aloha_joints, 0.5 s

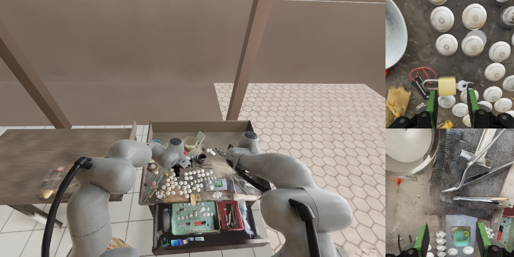R joints 3 11 1 -125 1 136 82, 554 -266 137, 0 0 -100, -98 -21 0, 62. L joints 12 32 -30 -117 26 142 44, 561 125 33, -1 1 -100, -98 -20 0, 40. Camera -46 10 1099, 70 2 -71, 7 -100 3
[0.209, 0.562, -0.516, -2.043, 0.462, 2.474, 0.759, 0.46, 0.047, 0.197, 0.024, -2.181, 0.010, 2.375, 1.431, 0.70]

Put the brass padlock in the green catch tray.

[0.187, 0.607, -0.500, -2.008, 0.485, 2.490, 0.742, 0.41, 0.047, 0.197, 0.024, -2.181, 0.010, 2.375, 1.431, 0.71]
